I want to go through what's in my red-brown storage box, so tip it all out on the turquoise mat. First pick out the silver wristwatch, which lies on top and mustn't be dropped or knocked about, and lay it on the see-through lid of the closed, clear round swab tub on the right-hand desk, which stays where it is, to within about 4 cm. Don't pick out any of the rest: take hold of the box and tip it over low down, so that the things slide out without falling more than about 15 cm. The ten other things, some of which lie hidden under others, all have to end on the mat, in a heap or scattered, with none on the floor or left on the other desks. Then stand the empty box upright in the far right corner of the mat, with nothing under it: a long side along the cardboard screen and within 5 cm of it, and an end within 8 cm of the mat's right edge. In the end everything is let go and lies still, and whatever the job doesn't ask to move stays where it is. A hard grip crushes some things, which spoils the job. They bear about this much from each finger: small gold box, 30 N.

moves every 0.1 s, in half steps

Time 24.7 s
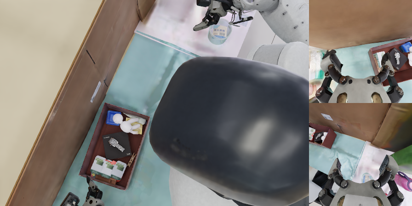C579 R534754369419559503504500600121e629723303 L438780221429557541552503585120e553733160

R485508482498502495494
R471516465496502491493
R447530432493502484482
R430538415490504478486e495502522
R417538400487500477478e484510538
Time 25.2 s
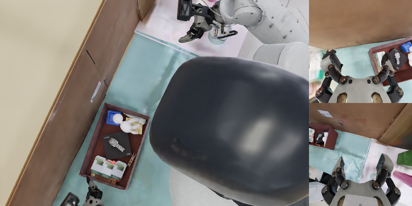C579 R523761356429570503510506599099e627724306 L438780221429557541552503585120e553733160

R418540397489500476485
R414538399488500479477
R413536397487500477484
R413536397487502477477
R411534398488500479485
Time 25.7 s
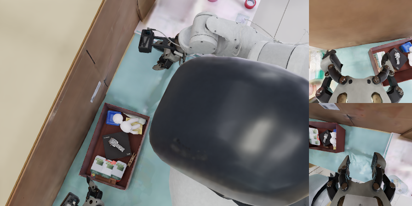C579 R503773331447585497517514598064e611734318 L438780221429557541552503585120e553733160

R414536399488502479477e386540563
R414534399489504481484e378534551
R424536396492508482489
R428532390491512484500
R433530381490516487500e394530469
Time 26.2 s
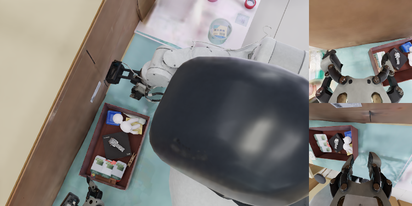C579 R485783305463592493531519593043e583744321 L438780221429557541552503585120e553733160

R437530381491520489500e402522459
R441532382493520490500
R442534379493520490500
R448540385495520489500
R451544393498522490500
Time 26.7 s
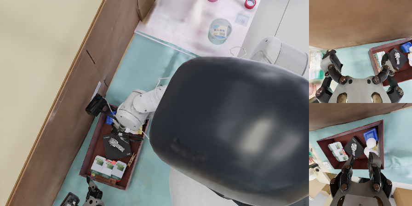C579 R471792277470595495551520583043e563748305 L438780221429557541552503585120e553733160

R464542422499516494500e466500392
R480536446503510497500e489496399
R498524472500508496500
R501510488
hold
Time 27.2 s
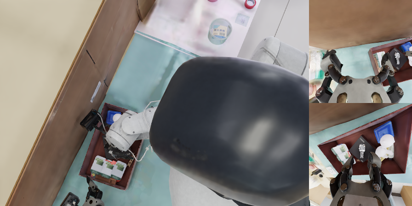C579 R467798267473596498557518580043e559748290 L438780221429557541552503585120e553733160

hold
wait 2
R499516498505502498500
R498532496510504493500
R499548489512502488500e482488447
R495556489516502486500e476482432
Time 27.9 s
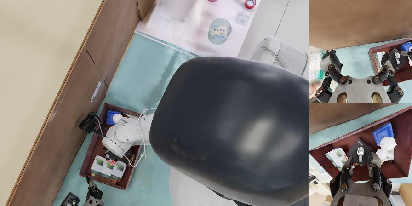C579 R465805267477597507560508580043e556747285 L438780221429557541552503585120e553733160

R504540485507502490500e481490469 Le500500500
R505528491504500494500
R499514503e494498501 Le500500500
R501518497504500498500e494496496
R498522496
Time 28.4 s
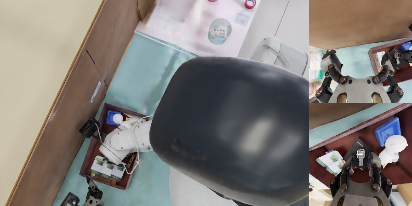C579 R466812266481598511561502579043e553745281 L438780221429557541552503585120e553733160

R501528497
R502518499499500498467
R500500500500500500467
R500500500500500500479
R496498500499500503487
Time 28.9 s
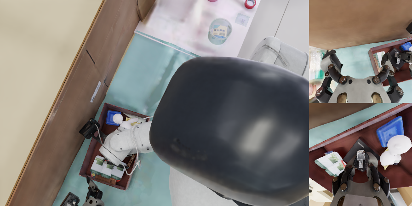C579 R465813266481597512561503579024e553745280 L438780221429557541552503585120e553733160

R500504500500500500487
R502502499500500500487
hold
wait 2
R502480499496496502490
R501462502492494502490
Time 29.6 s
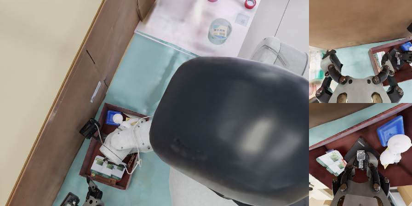C579 R466811265480598509560505580024e554745281 L438780221429557541552503585120e553733160

R501438511486486508490
R503422516482480513490e542512505
R520422544482476515490e558514515
R535432563482476513490
R549460598492478510490
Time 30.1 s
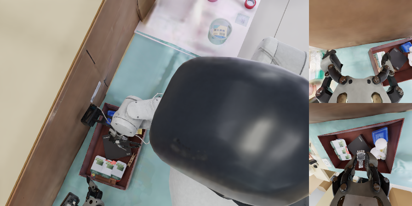C579 R470793274470595489540523589024e565748289 L438780221429557541552503585120e553733160

R558480617500480509490
R565492622505480506490
R565492622505480506490
R571494617506484504490
R578496614508486503490
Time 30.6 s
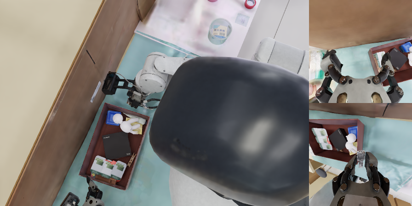C579 R486790303467593484521523595024e583748308 L438780221429557541552503585120e553733159

R589498602508488498490e590466582 L510502507500508500494
R597500596509492496490e595452587 L518502511497516499494
R601502597511492495490 L532506518495526498485
R603502591509492496490 L540506526495536498488
R603502591508492494490e594422556 L546508529494540496480
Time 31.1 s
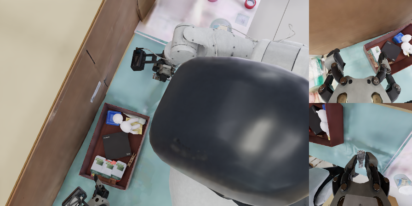C579 R510790326470594487512517598024e606736323 L445781226440559554569505572102e550731153

R605502590510492493490e590410558 L548508529494540496486
R607502594512490492490 L549508530495542498479
R606502588508492494490 L549508530495542498486
R605502590508494494490e566422505 L547508531492540497480
R607502590508494494490e558426502 L547508531493540499486
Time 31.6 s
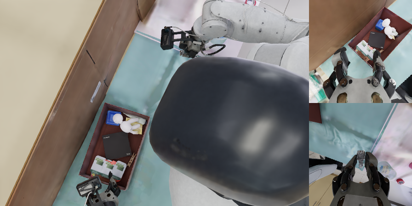C579 R535789348473596492504510599024e624717329 L458783234465564569591505541070e542729144

R608502591510492493490 L545506532495542498480
R607502590509494491490 L546508529494542496486
R599508587506496495490 L547510531495542498480
R591514584505496496490 L552514536495542498486
R579528572 L554518537495540498485
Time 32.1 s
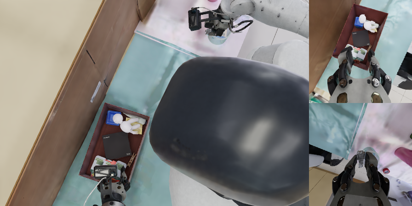C579 R558791369477597496497504600024e632708327 L471786243495568573600504504040e530729142

R561538560 L555518539495540498492e424498493
R536538536 L562526540495540498500e420498497
R515534518 L565532541493540499500
R502528504e495494513 L553526535495530498500
R501522502e498490514 L536516530499520498500e454502510
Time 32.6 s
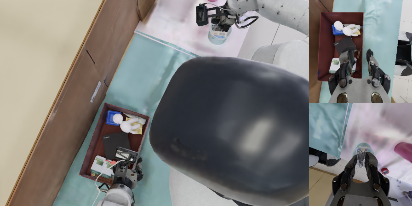C579 R564799376477597496498503600024e631708328 L486791253518570569596501473035e517731144

R504512500 L517510514500510500500e462494500
R503506501 L503506501
hold
hold
hold
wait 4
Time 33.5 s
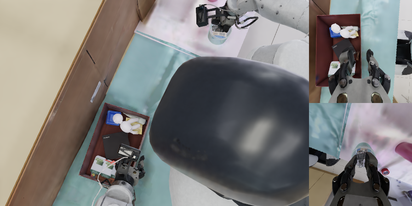C579 R565801376478597496498503600024e631708329 L487792254520571568595501470035e512730144

R500500500502500499518 L504518509
R500500500502500499518 L507536519
R499500498500500500513 L509552520e482510519
L506564517e475508518
R501480497e507480506 L503558503
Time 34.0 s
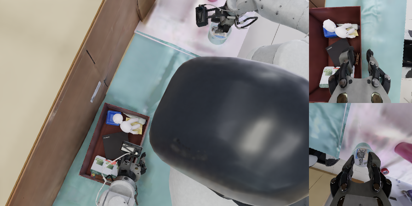C579 R564800376478597497498503600040e631707329 L488804257520571568595502470035e510732148

R501462497e512472503 L503542503
R496440500 L502520504500498500465
R490426498 L501508502500498500465e484496499
R483414497 L504488500500500500479e481488491
R480412494 L505476496
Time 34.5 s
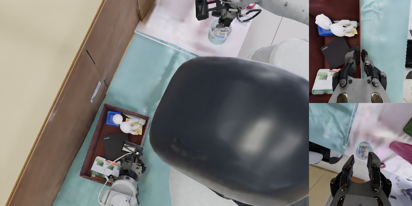C579 R562783375478598496498504600040e634701329 L489807257520572567596501471003e508732148

R483430497 L508470498
R488450499 L512466503
R494474501 L507474506
R496492502e502488505 L501486506
Re502490504 L496490506
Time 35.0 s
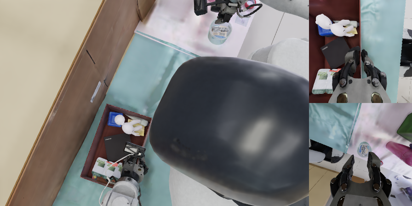C579 R560775374478598497498503600040e634698330 L491804256520572566595501470003e508730146

L498490505
L498490505
L499490507
L499492507
L500496504
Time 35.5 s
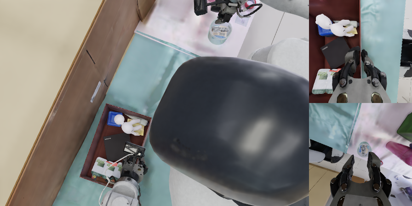C579 R560775374478598497498503600040e634697330 L490803256520572567596501470003e508730146

L500496504
hold
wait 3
L508490507498496492498
L515480513496492486498
L525464526496486477498
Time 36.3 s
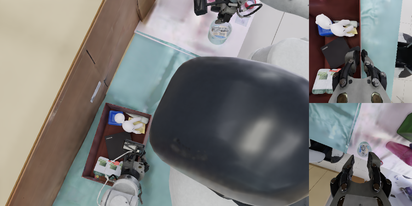C579 R560774374478598497498503600040e634697330 L492800258522571567597493475003e509731147

L530456532495482469498
L530452537496480467498
L527454536496478467498
L525456535496478467498
L524460533498480468498
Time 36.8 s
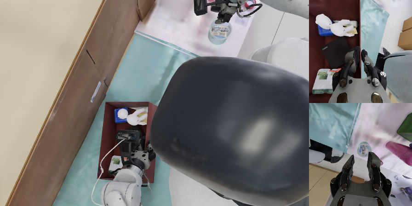C579 R560774374478598497498503600040e634697330 L499788267530566569593463496003e513735152

L519464531500480467498
L518468529502478466498
L516472526502478466498
L515476524504478465498
L509480520507478466498
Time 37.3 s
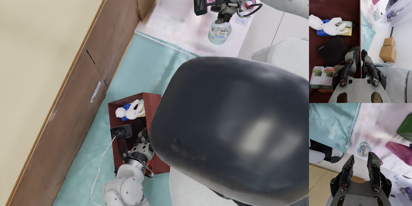C579 R560774374478598497498503600040e634697330 L503780274534554577576436512003e518738156

L506484513507478466498
L501490506507478466498
L495492504508480465498
L488496499510480465498
L483500492511480466498
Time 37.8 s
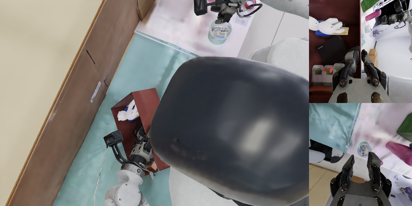C579 R560774374478598497498503600040e634697330 L501777276532537587550415518003e524739157

L477504484511482466498
L476504480512482468498
L471508476511482471498
L470510472512482468498
L468512468513484470498
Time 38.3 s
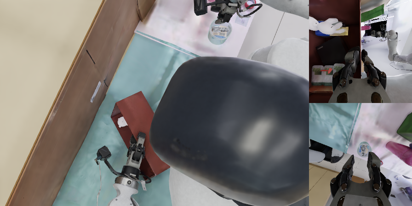C579 R560774374478598497498503600040e634697330 L493777271524518595521403513003e528738156

L469514466514484472498
L471518465512486473498
L471520465512490473498
L472512467514494472498
L468502468514494474498
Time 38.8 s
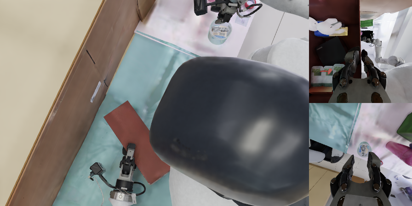C579 R560774374478598497498503600040e634697330 L485779262517501599495400502003e527739157

L468498473513496476498
L469498477511498475498
L470498483511498475498
L471498485511498475498
L472498486511498475498
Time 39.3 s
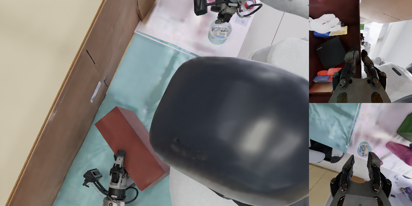C579 R560774374478598497498503600040e634697330 L478778257513488598474404492003e523740160

L472498486510498478498
L473500488510498478498
L474502487510498478498e469500503
L476504487510498478498e470498501
L482506484508500479498
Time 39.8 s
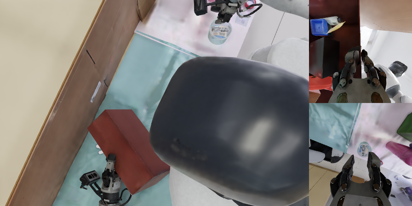C579 R560774374478598497498503600040e634697330 L470777254506476597454413481003e517741162

L484500485510498478498
L483494488510496478498
L483488488510496478498e492496493
L485484487510498478498e492494488
L492486488508500479498
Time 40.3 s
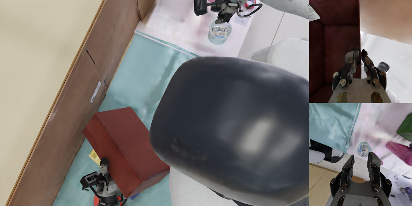C579 R560774374478598497498503600040e634697330 L465773251497466594438426472003e516740163

L493480490509498481498
L495482489508496483498
L498486490508498483498
L501494493504500489498
L505500498e498496490
